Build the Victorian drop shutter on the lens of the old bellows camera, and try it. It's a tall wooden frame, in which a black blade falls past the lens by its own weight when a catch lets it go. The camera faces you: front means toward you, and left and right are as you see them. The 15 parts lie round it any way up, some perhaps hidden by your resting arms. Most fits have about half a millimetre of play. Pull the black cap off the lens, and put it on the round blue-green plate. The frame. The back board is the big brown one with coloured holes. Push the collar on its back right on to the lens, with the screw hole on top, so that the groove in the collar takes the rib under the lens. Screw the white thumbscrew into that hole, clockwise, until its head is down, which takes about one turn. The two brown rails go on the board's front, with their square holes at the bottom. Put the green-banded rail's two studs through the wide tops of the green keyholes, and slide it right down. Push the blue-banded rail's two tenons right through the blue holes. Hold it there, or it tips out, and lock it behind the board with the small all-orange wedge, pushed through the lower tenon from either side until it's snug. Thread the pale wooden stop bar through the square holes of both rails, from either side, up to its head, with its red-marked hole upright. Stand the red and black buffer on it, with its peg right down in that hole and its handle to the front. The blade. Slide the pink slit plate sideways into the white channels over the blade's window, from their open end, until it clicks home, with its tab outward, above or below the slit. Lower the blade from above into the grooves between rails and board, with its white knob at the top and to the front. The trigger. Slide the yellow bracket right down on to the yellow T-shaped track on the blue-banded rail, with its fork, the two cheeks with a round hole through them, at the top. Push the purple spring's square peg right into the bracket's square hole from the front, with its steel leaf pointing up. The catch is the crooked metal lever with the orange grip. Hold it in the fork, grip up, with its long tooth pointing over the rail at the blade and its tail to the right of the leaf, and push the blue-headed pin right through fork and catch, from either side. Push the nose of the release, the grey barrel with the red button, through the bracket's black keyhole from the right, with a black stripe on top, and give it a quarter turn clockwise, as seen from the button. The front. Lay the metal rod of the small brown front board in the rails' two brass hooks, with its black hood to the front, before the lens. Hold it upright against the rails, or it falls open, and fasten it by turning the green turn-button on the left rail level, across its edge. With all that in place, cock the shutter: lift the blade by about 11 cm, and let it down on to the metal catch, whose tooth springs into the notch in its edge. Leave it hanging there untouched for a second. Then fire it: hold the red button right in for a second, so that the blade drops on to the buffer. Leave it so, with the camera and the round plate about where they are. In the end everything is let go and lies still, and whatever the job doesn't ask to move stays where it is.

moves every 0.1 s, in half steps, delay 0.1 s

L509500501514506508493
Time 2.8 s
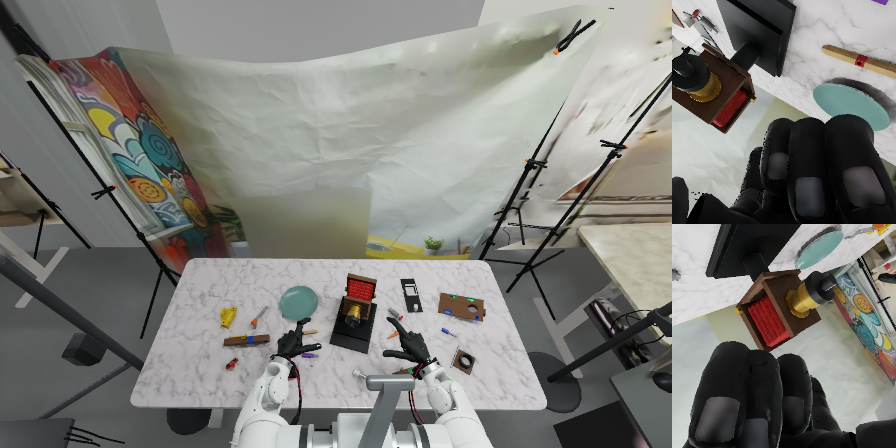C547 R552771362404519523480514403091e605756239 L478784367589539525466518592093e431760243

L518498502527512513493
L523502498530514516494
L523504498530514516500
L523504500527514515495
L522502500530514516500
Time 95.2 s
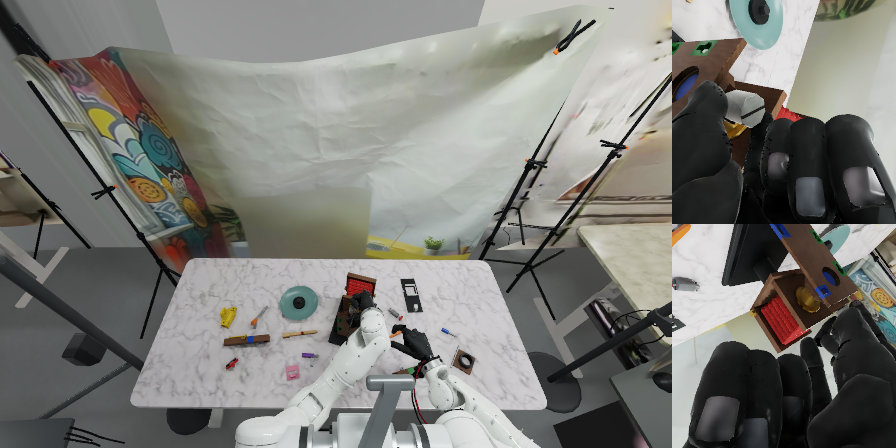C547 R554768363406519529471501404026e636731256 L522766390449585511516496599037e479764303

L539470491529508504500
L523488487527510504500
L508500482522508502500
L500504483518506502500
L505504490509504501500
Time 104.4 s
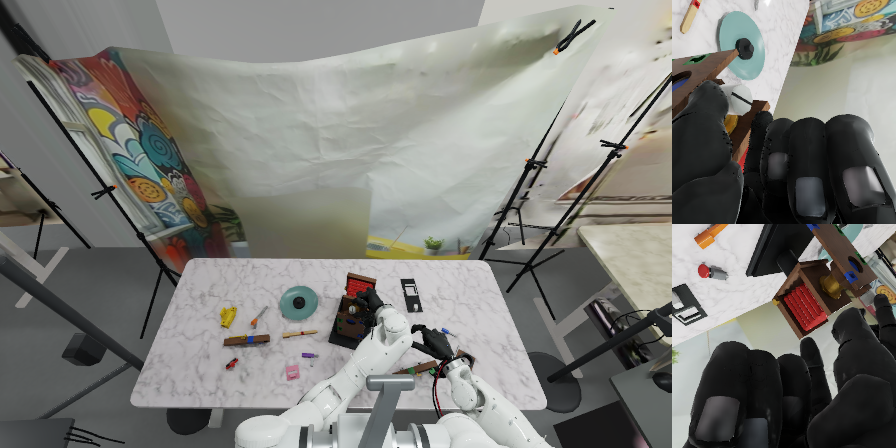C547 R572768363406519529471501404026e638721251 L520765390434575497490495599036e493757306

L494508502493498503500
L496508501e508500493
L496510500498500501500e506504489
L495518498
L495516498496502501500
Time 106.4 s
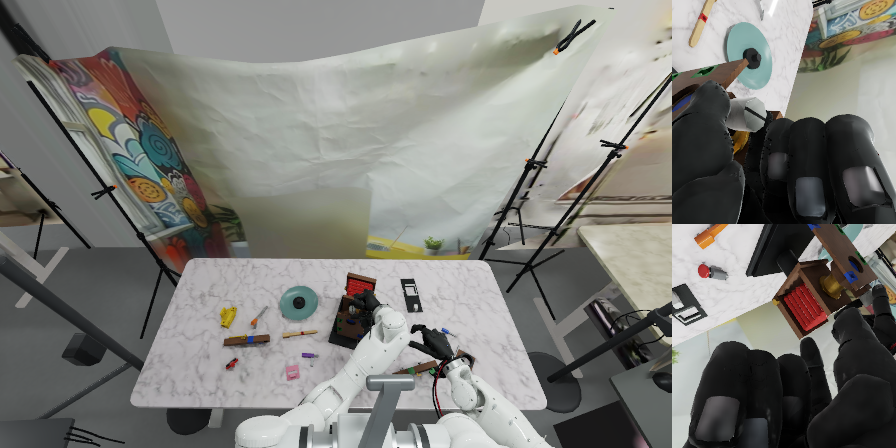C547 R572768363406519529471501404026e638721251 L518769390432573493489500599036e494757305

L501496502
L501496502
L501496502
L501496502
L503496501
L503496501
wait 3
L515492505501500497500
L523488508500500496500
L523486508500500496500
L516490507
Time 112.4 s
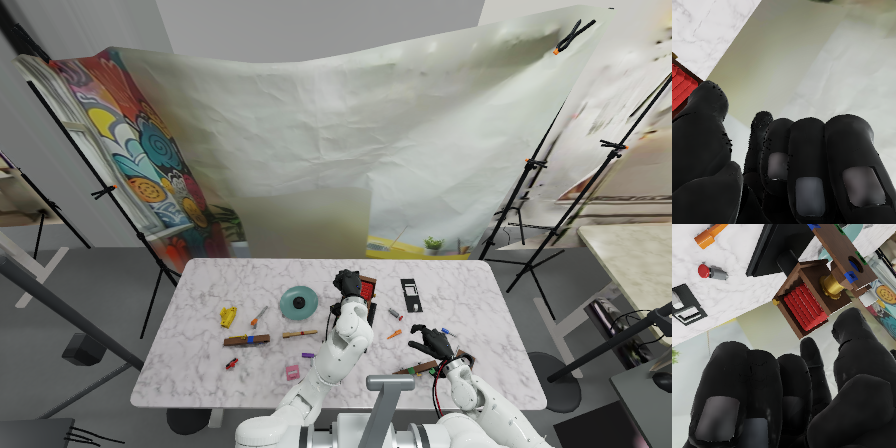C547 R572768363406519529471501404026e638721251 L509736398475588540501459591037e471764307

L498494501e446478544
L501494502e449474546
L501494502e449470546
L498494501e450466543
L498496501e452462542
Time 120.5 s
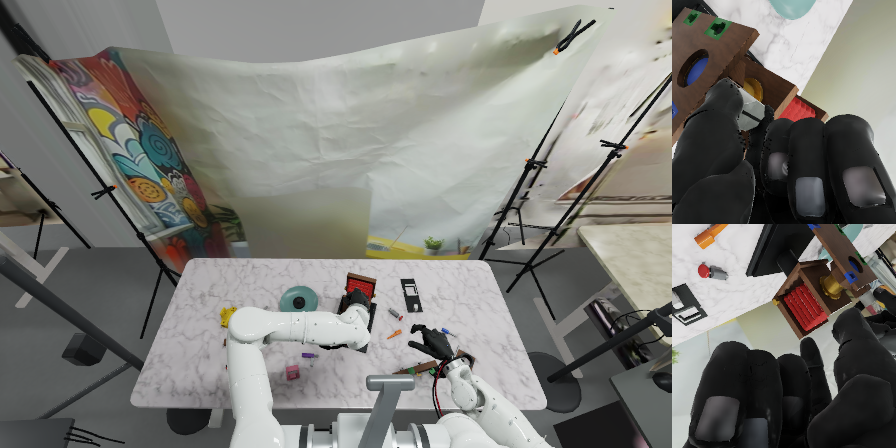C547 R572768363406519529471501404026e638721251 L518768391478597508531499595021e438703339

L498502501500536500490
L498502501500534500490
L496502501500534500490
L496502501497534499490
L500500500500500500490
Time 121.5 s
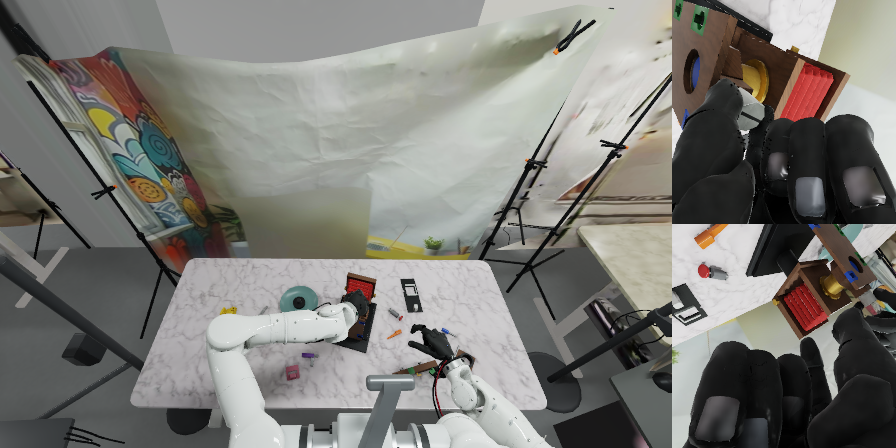C547 R572768363406519529471501404026e638721251 L519768391483597514560499580021e427703335

L498500501500500500523
L498500501500500500523
L500500500500500500514
hold
hold
hold
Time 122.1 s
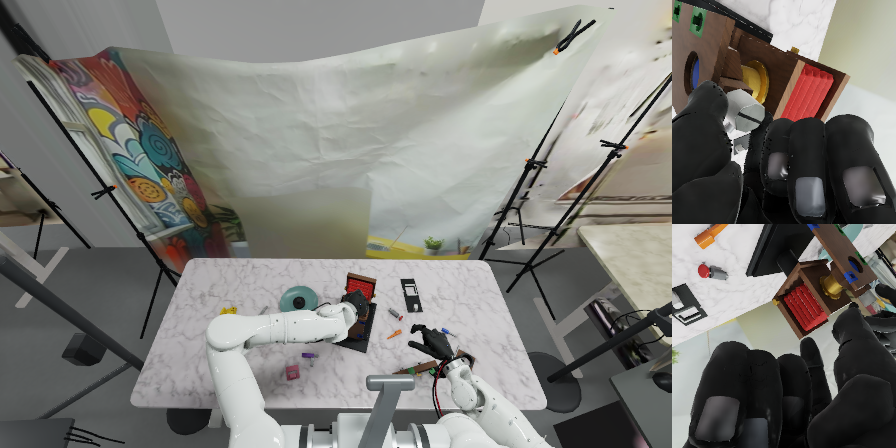C547 R572768363406519529471501404026e639721253 L519769391483597514560499580036e427703335

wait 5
R486490525501496491500 L510490494
R472480549500494483500 L520480486
R463470559501492480500 L527476481
R473480536501494487500 L516484487
R475482535501494487500 L497484486
R468480549498494484500 L481480484
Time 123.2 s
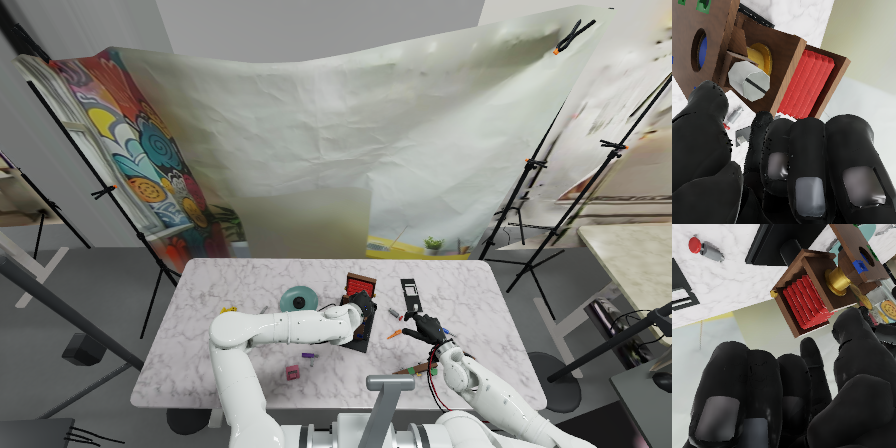C547 R565763374408532524476504403026e641720267 L523765387483597514561499579036e428701335

R466470561501494480500 L476476483
R477480539501496487500 L485486489
R477480539501494487505 L467494493500500500496
R473482551499494481505 L445498498
R466472562500494478500 L434498500
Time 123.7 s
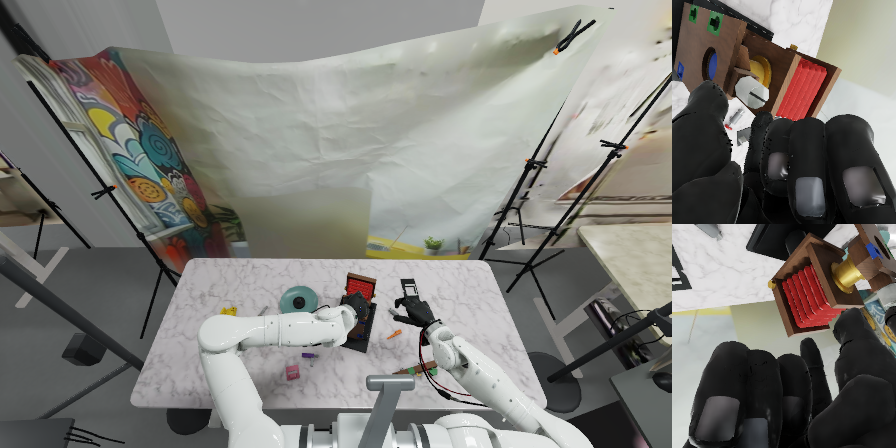C547 R558758387414547519482507402029e638729279 L514761385483598514561499580036e421700331

R479480540501496487500 L460500496
R483484534501494485500 L456500498501498502495
R481492540499492475500 L441500497500500500495
R480486542502492478500 L435500499
R495500521500494478500 L437500497
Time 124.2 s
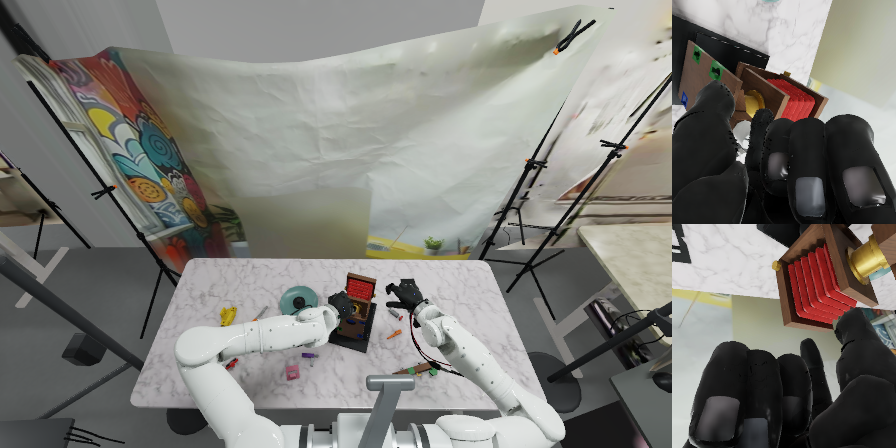C547 R552754397423562514490510401029e633735292 L501761385483598514560499580030e411699322

R508514503499492475500 L430500497
R509516496500492477500 L435502499
R520526479500494478500 L467502498
R529540459498494479500 L493500498
R529546448498492477500
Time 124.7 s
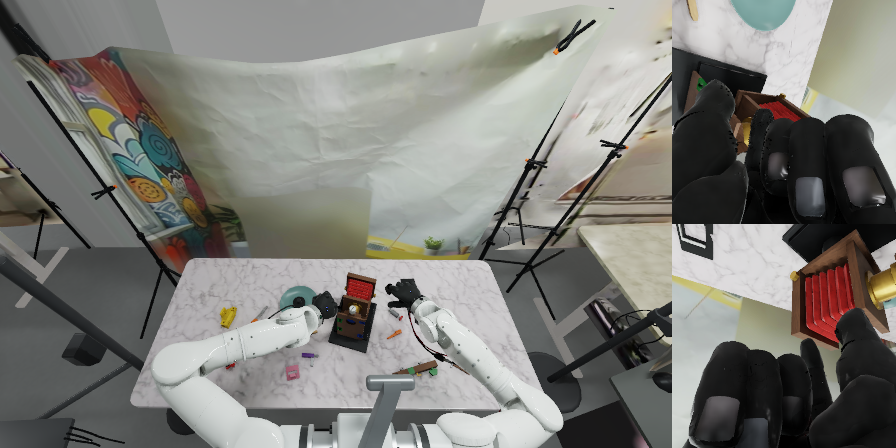C547 R557760394437577509498511401029e634732294 L490761384483597514560499580030e403699313

R517528466499494486500
R511530468499494487505
R516540457500494483505
R518552446498492479500
R510534464499494487500
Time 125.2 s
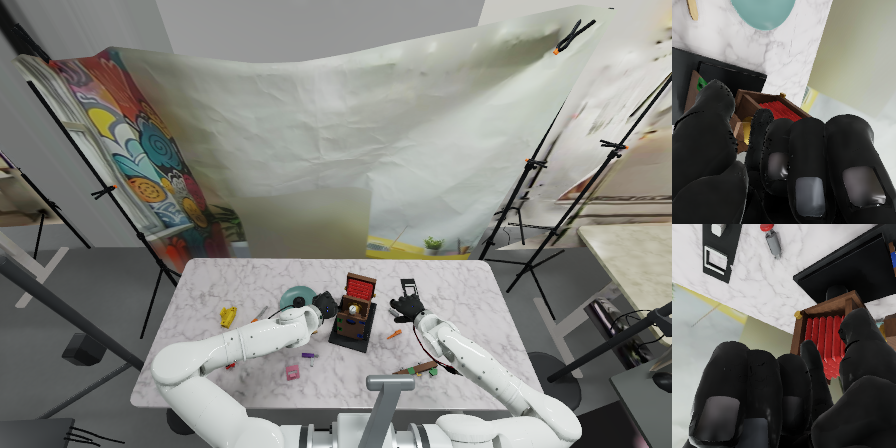C547 R562770384450586506505510401033e639726288 L490761384483597514560499580030e403699313

R505534464499496487500
R509544458500494483500
R509556445496492480500
R505536464499496487500
R503536463499496487500
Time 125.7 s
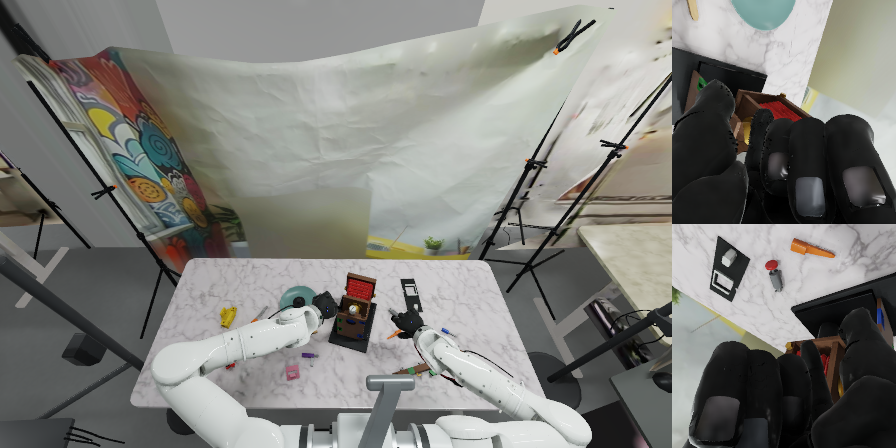C547 R564780374461592504511508401033e640723284 L490761384483597514560499580030e403699313

R507544457500494483500
R506556444496492480500
R503536464497494486500
R501538463498496488500
R505546457500494483500
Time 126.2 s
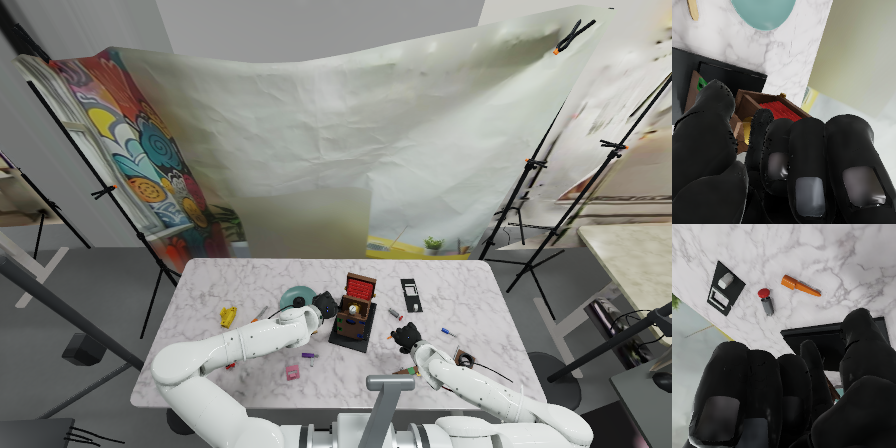C547 R566790366475597503517508402033e641723282 L490761384483597514560499580030e403699313

R502558444495492482500
R501536463498496488500
R501538463498496488500e494520490
R503542463499494486500
R503546458497496486500
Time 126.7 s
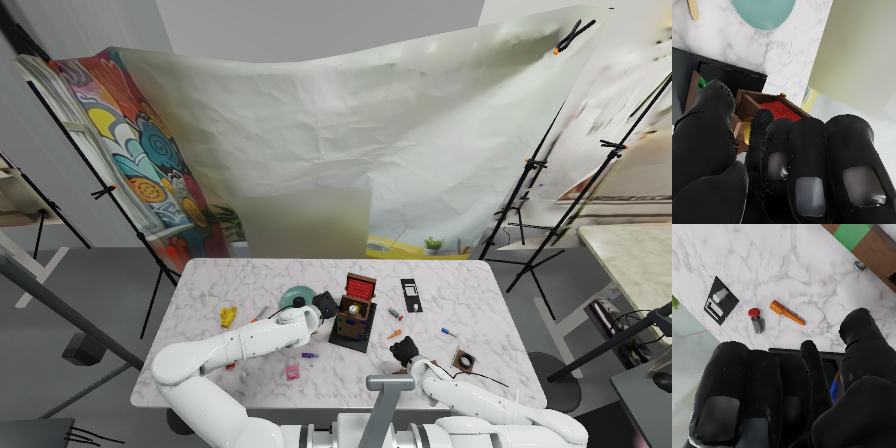C547 R567801355489599501523503403033e640726280 L490761384483597514560499580030e403699313

R504538466499496486500
R502526478499498492500
R499524487499498496500
R502524493499498496500
R502524493499498496500
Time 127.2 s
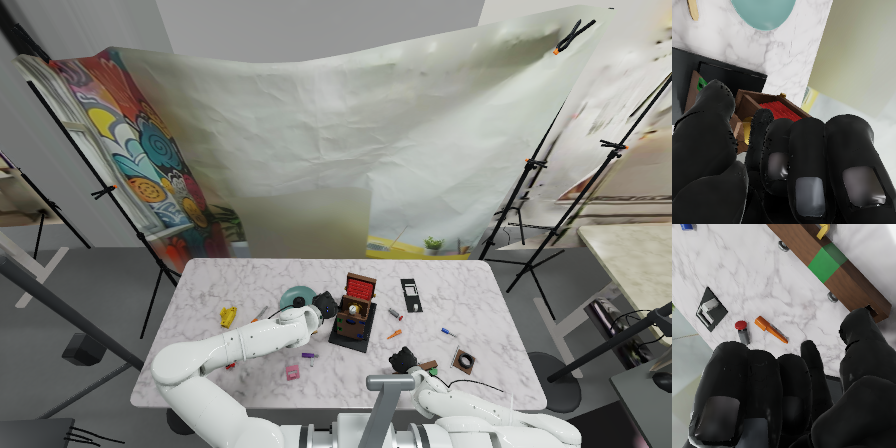C547 R567808350496600500525501403033e638730279 L490761384483597514560499580030e403699313

R502520495
R500518496499500496500
R500516496
R500514496501498497500
R502516495500498496500
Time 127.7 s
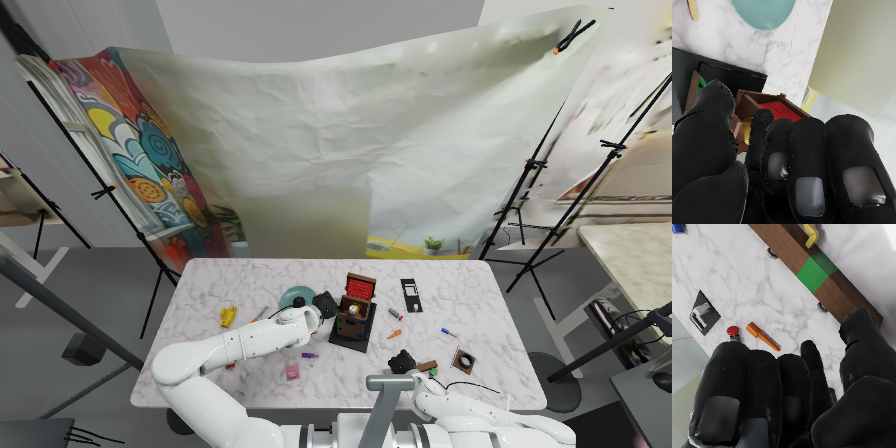C547 R568812350499600500526501403033e637733279 L490761384483597514560499580030e403699313

R500512496
R499506498
hold
hold
hold
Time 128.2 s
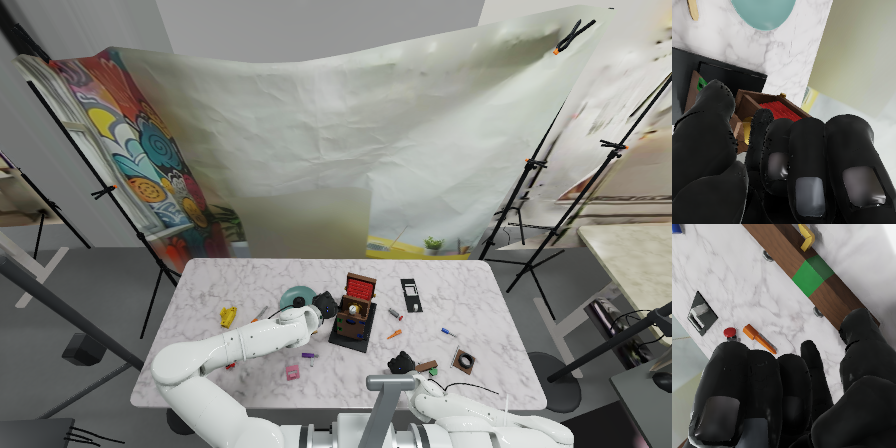C547 R568814349500600500526500403033e636734279 L490761384483597514560499580030e403699313

hold
R499518498
R499532496
R500534494
R501528497
R502524499
R501520497
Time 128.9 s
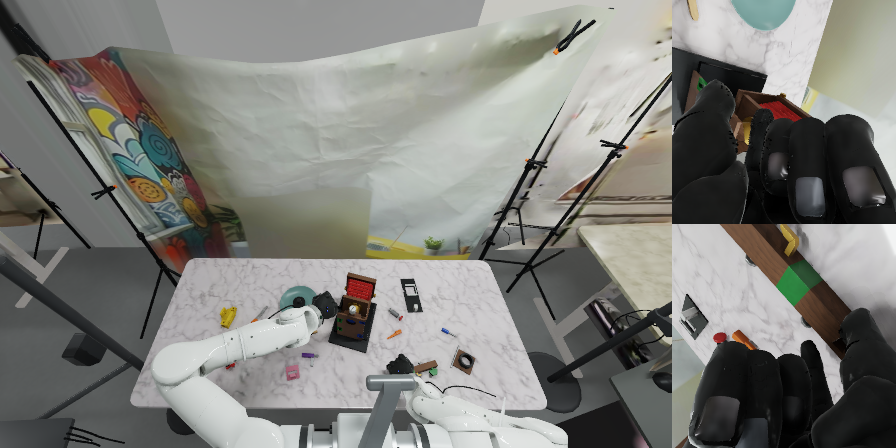C547 R567820349500600500526500404033e635737279 L490761384483597514560499580030e403699313

R501516497500498500500
R499512498
R500512500
R499514498
R501514497
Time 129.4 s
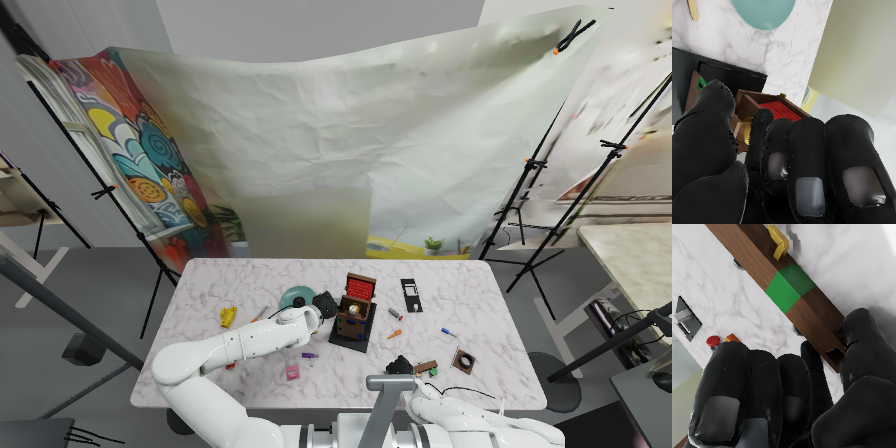C547 R567824349500600500527500404033e634739278 L490761384483597514560499580030e403699313

R499508498500500500465
R500502500500500500465
R500500500500500500481
R500500500500500500481
R500500500500500500481
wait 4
L513488516512508508500
L528474534523516515500
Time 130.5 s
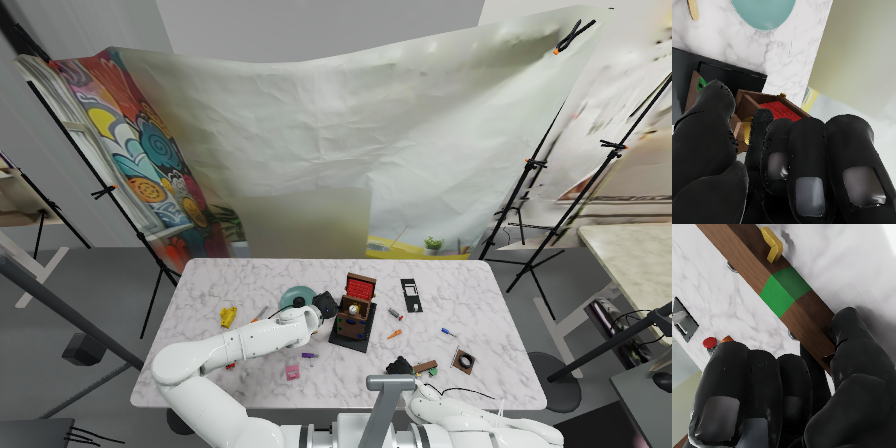C547 R567825348501600500527500404023e634739278 L491760386481597518562497578030e404699314

L535468540525518516500
L533470541525518516500
L532472539525520516500
L533474535525520516500
L531478529526518518500
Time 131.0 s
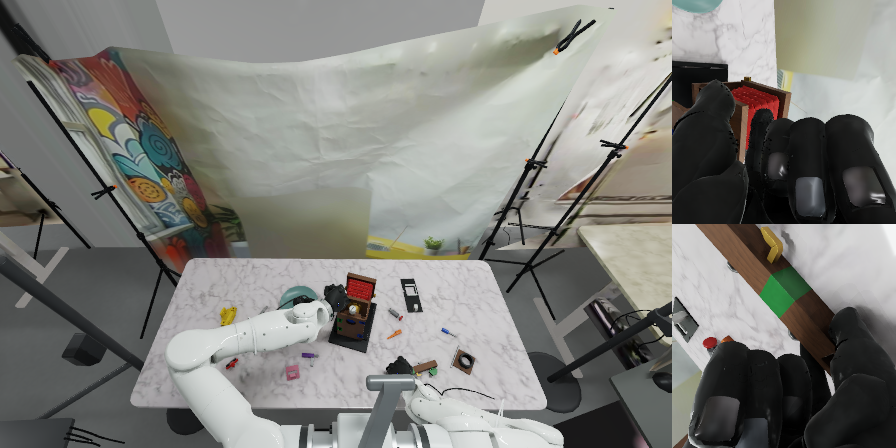C547 R567825348501600500527500404023e634739278 L500752396473585544576490564030e410696321

L530484523526518518500
L530492510525518516505
L528498500525518516505
L527508487525520516500
L525514477525520516500
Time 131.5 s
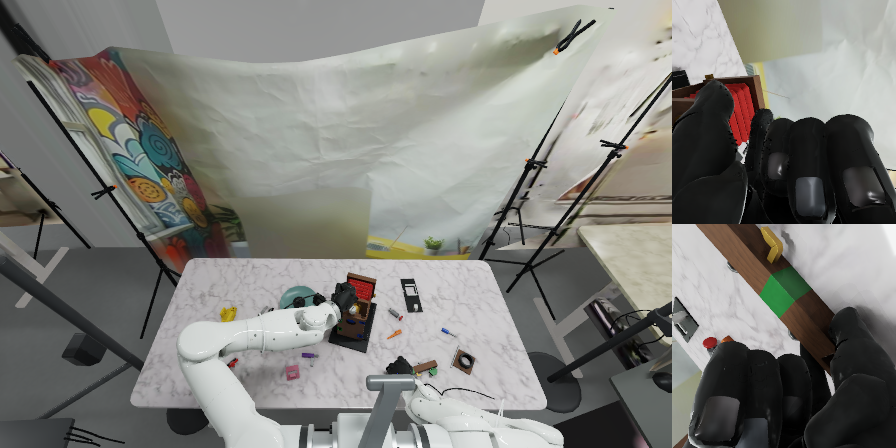C547 R567825348501600500527500404023e634739278 L508749398471566569587489547031e415695326

L525524465524518517500
L526532456523518515500
L526534451523518515500
L526532451524518517500
L533524453524520517505
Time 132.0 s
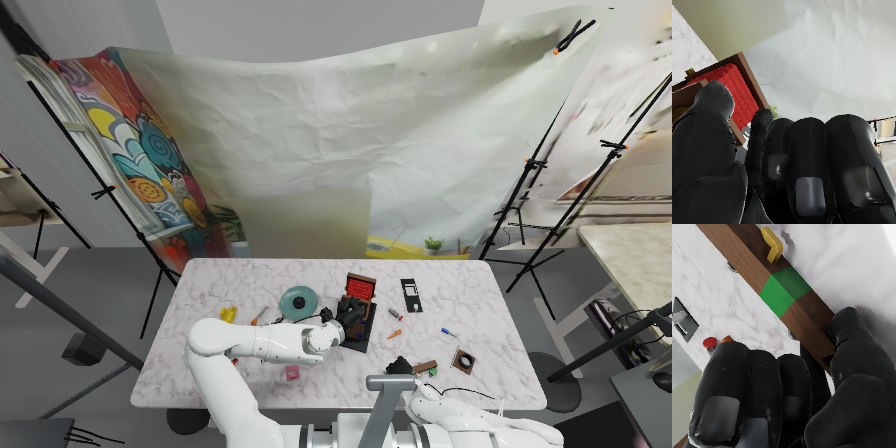C547 R567825348501600500527500404023e634739278 L515755389476543587595493529031e420697329

L537518458524520517505
L546512459517506506500
L554508457509494496500
L554504462504494494500
L556494468503492492500
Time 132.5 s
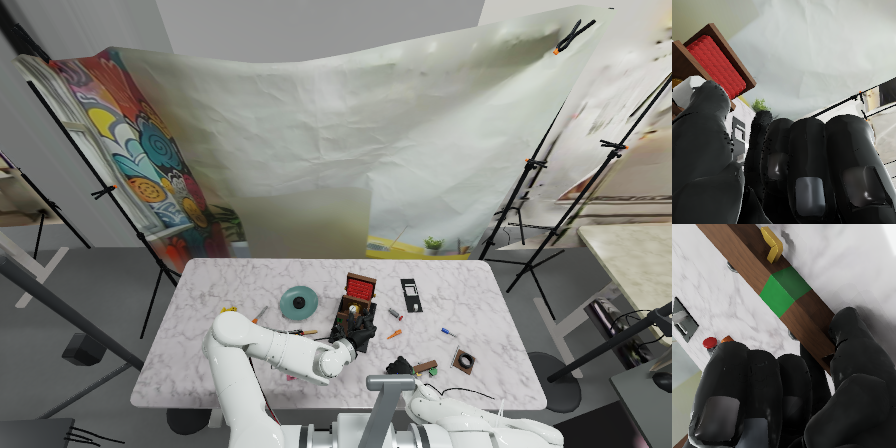C547 R567825348501600500527500404023e634739278 L526757379478529593597494525035e432702336

L561490470504486488500
L569488467503486486500
L568488470501486487500
L567482474504486488500
L566480477504486488500
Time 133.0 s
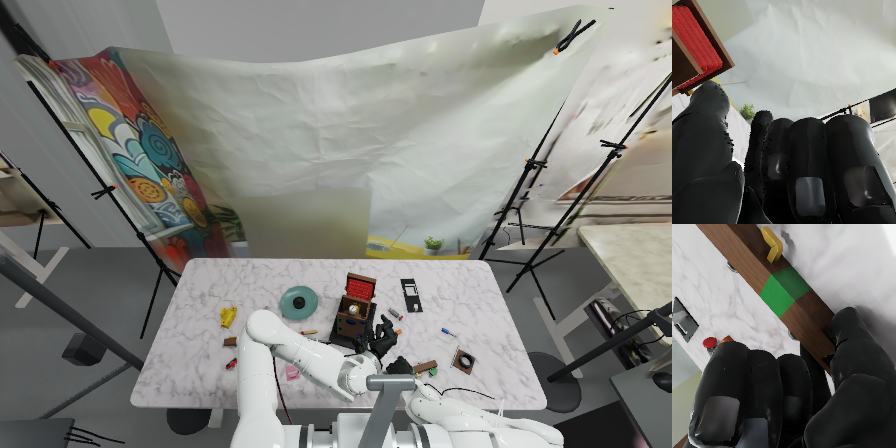C547 R567825348501600500527500404023e634739278 L542753372469528591592483536035e452712341

L567482478503486486500
L567482478503486486500
L567482478502484489500
L565482479502484489500e581550477
L566480481503484486500e578554468
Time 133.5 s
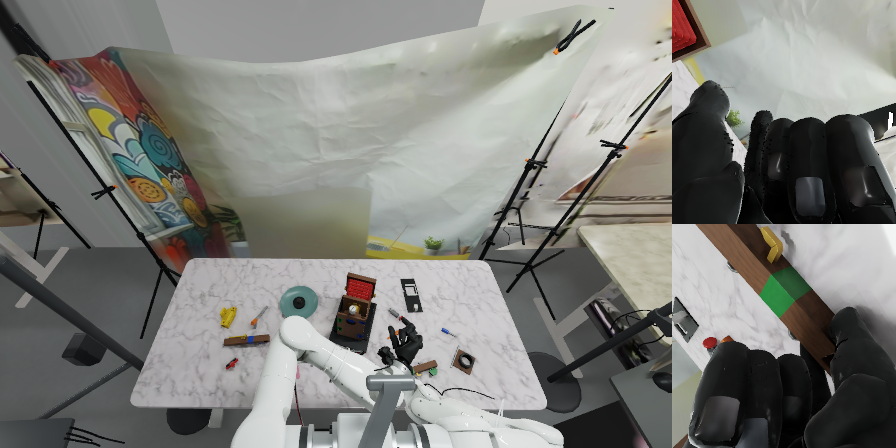C547 R567825348501600500527500404023e634739278 L560748366461529588584472547035e473721340

L564486482501482487500
L536496505502486489500
L507506529503488490500
R500470500502500506490 L493508526500492496500e489540487
R500442500507498512490 L498504507e485548484
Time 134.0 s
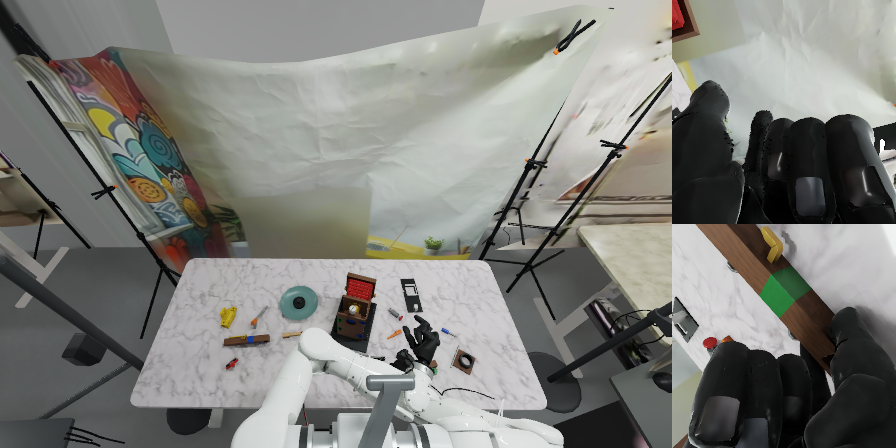C547 R568823348499600500527500404023e635736278 L568746367455529584576464554035e484728335

R504434500513496523490 L496508500
R509444495517496532490
R519452493519496533490
R522454491519496531490 Le490536485
R528456489517496532490 Le488544479
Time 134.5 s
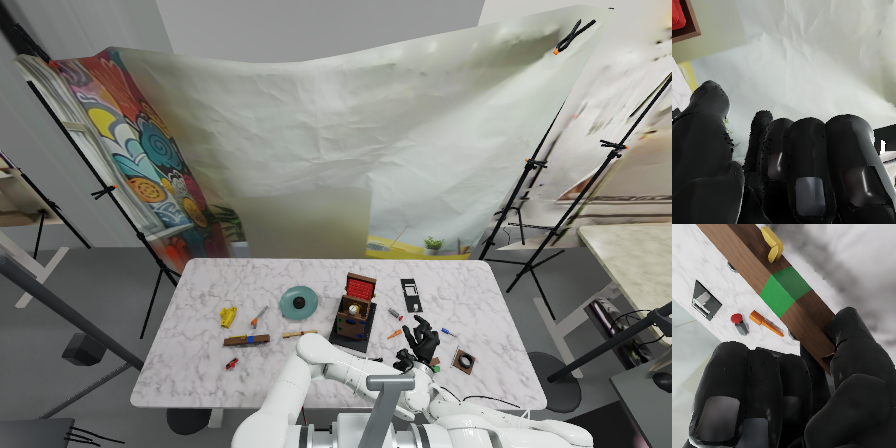C547 R570808347472595514527522406023e642721275 L568746367454529584576464554035e482734333

R531458490517496532490 L498508501
R526462490518498530490
R519464488518498530490
R509470484517496532490 Le493530481
R502474482517496532490 Le491538478
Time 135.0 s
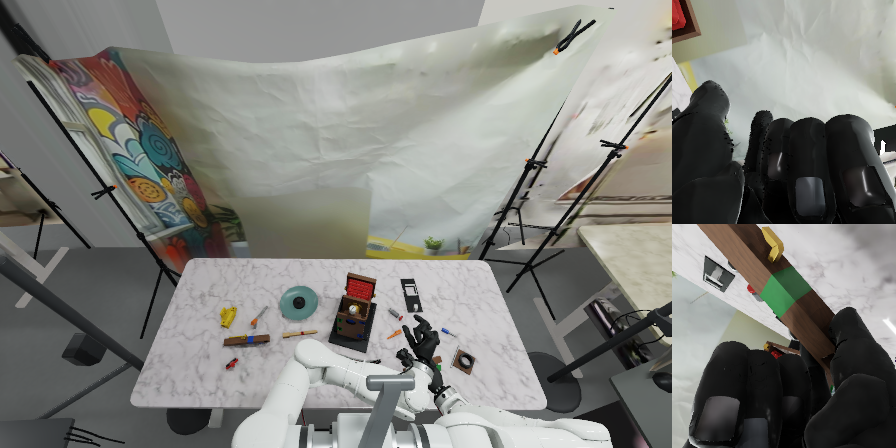C547 R574797345444578527520545413023e644711274 L568746367455530584576464554035e481739330

R493476481517496532490 L496508500
R486476482516496530490
R493488488509498518490
R492492490506500515490 Le495524482
R487488490505500519490 Le496528478
